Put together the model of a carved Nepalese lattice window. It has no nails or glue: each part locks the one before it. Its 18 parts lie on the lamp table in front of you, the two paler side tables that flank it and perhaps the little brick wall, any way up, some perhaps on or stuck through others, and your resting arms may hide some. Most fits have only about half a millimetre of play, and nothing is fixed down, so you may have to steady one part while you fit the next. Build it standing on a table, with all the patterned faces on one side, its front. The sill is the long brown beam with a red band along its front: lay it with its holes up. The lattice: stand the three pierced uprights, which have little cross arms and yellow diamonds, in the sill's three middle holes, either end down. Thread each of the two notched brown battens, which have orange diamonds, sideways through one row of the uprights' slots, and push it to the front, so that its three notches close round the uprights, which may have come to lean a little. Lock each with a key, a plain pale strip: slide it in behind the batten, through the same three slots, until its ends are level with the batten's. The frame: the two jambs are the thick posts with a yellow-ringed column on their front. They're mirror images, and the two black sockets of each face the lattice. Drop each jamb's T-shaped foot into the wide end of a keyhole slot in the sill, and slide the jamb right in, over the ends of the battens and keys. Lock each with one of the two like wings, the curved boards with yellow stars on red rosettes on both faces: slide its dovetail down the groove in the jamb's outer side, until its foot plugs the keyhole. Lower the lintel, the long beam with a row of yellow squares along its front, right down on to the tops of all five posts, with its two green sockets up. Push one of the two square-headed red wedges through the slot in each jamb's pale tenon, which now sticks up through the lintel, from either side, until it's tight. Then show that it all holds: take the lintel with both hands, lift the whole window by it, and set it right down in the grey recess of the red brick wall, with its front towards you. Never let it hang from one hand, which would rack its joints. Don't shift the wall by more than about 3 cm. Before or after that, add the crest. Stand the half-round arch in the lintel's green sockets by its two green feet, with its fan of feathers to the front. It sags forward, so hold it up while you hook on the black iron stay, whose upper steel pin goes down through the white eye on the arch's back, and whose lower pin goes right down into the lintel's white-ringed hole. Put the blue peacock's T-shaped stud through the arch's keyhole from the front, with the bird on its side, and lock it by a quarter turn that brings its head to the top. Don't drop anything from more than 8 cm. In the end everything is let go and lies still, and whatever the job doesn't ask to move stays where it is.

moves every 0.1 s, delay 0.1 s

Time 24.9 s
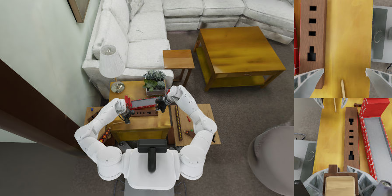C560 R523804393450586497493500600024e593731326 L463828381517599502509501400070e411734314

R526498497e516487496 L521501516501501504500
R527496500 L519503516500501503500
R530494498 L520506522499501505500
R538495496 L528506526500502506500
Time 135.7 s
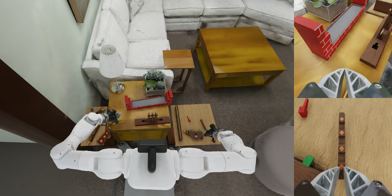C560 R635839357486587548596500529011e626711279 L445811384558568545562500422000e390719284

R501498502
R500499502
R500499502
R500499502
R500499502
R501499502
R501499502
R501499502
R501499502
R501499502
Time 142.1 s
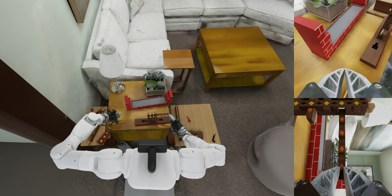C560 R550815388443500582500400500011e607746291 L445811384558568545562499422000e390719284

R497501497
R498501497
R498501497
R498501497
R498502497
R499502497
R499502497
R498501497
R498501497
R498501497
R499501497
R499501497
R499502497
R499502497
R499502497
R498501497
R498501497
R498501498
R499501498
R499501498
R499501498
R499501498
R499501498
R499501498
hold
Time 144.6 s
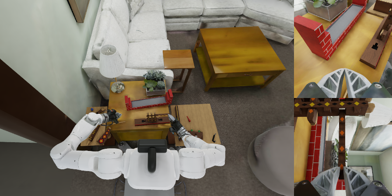C560 R549815387443500582500400500011e607746291 L445811384558568545562499422000e390719284

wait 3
R502499499
R504499499
R506499499500500499490
R508499499
R508499499
R508499500
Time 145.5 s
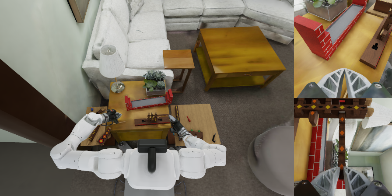C560 R550815386443501582500400501011e608745290 L445811384558568545562499422000e390719284

R506499500
R504499501
R503499501
R502499502
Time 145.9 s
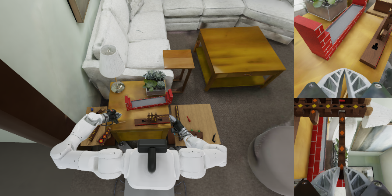C560 R552815385443501582500400501011e608745290 L445811384558568545562499422000e390719284

R503500502
R503500502
R502500502
R501499502
R501499502
R501499502
R502499502
R502499502
R501499502
R501499502
R502499502
R502499502
R502499502
R502499502
R502499502
R501499501
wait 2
R501499502500500500509
R502499503
R500500502
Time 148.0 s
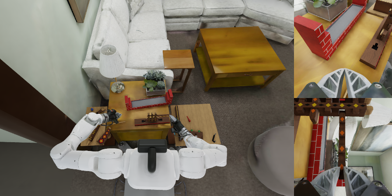C560 R552815386443501582500400501012e608745290 L445811384558568545562499422000e390719284

R497500501
R495500501
R494500500
R494500500
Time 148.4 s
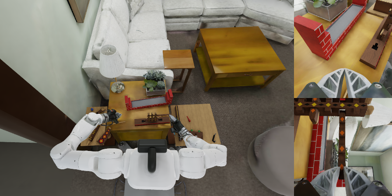C560 R551815386443501582499400501012e608745290 L445811384558568545562499422000e390719284

R494500500
R493500500
R494500499
R494499499
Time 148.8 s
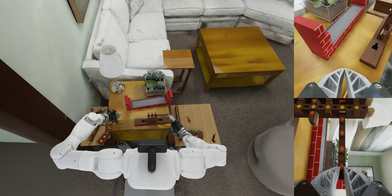C560 R549815386443501582499400500012e608745290 L445811384558568545562499422000e390719284

R494500499
R493501499
R494501499
R494500498
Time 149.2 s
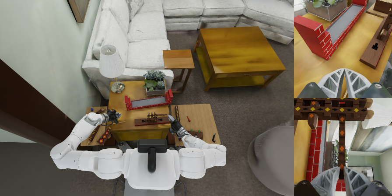C560 R548815386443501582499400500012e608745290 L445811384558568545562499422000e390719284

R493500498
R492501498
R494501499
R493501498
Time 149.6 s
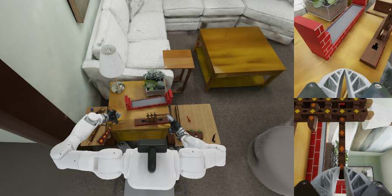C560 R546815386443501582499400500012e607746291 L445811384558568545562499422000e390719284

R493500498
R492500498
R493501498
R493501498
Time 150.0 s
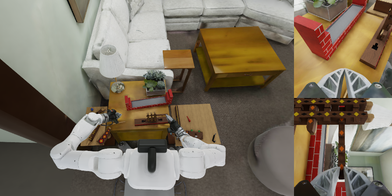C560 R544815386443501582499400500012e607746291 L445811384558568545562499422000e390719284

R492501498
R492501498
R493501498
R493501498
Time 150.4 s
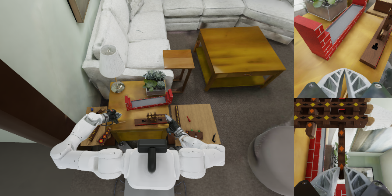C560 R542815386443501582499400500012e606746291 L445811384558568545562499422000e390719284

R493501497
R492501497
R493501498
R493501498
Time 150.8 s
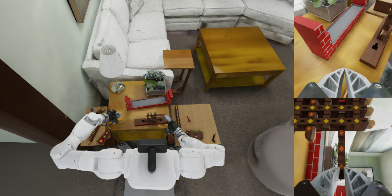C560 R540815386443501582499400500012e606747291 L445811384558568545562499422000e390719284

R493501498
R492501498
R492500497
R492500497
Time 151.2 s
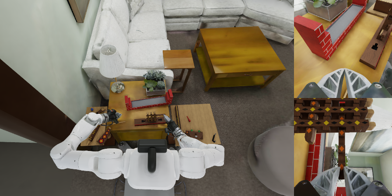C560 R539815386443501582499400500012e606747291 L445811384558568545562499422000e390719284

R492500497
R491500498
R492501497
R492501497
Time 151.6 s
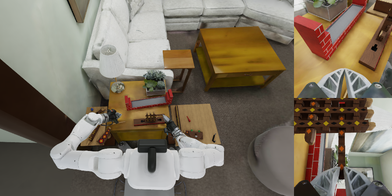C560 R537815386443501582499400500012e605747291 L445811384558568545562499422000e390719284

R491501497
R490500497
R492500497
R493500498
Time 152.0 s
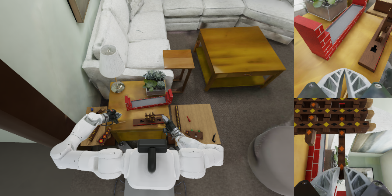C560 R535815385443501582499400500012e605748291 L445811384558568545562499422000e390719284

R492500498
R490500498
R492500498
R492500498
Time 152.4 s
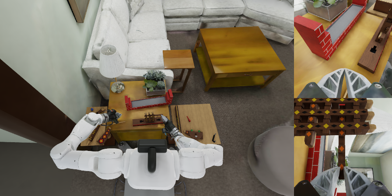C560 R533815385443501582499400500012e604748291 L445811384558568545562499422000e390719284

R492501498
R491501497
R493500498
R494500498
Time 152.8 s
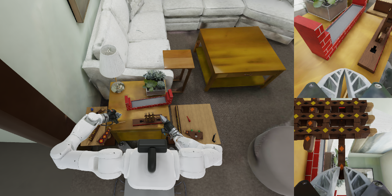C560 R531815385443501582499400500012e604749291 L445811384558568545562499422000e390719284

R493501498
R492501498
R493501498
R493500498
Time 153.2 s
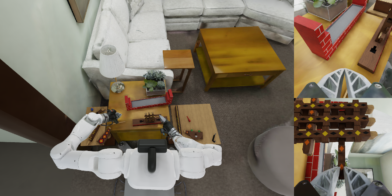C560 R530815385443501582499400500012e603749291 L445811384558568545562499422000e390719284

R492500498
R492500497
R493500498
R492501497
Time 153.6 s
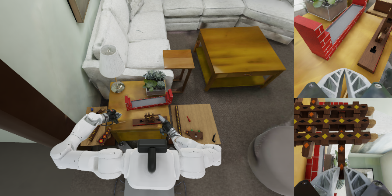C560 R528815385443501582499400500012e603750292 L445811384558568545562499422000e390719284

R492501497
R492500498
R493500498
R495500498
